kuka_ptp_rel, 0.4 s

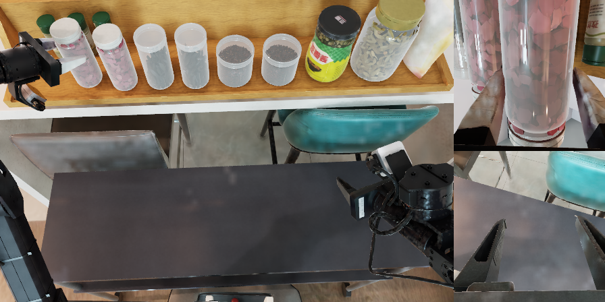R joints 22 75 -49 12 1 1, 278 -215 135, 75 32 -58, 39 -92 -1, 69. L joints 15 136 -137 47 -52 -145, 522 336 187, 64 -65 -41, 71 71 -1, 57. Camera 6 15 776, 45 1 -89, 2 -100 -1

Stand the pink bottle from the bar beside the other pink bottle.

R: GRIP(69.2)
L: PTP_REL {A1 0.34, A2 -4.20, A3 14.31, A4 -11.67, A5 -1.05, A6 -0.41}
L: GRIP(16.3)
